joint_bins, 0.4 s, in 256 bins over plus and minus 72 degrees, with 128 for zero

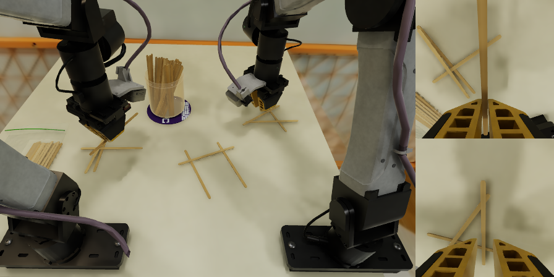R joints 16 114 79 -55 2 -111, 351 -138 42, 0 -3 -100, 80 60 -1, 15. L joints -10 77 47 -62 1 20, 195 196 81, -2 0 -100, -49 -87 1, 4. Camera -165 7 454, 69 -2 -72, 0 -100 3

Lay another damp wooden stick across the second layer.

128 128 128 128 128 129 40 128 128 128 128 128 128 2
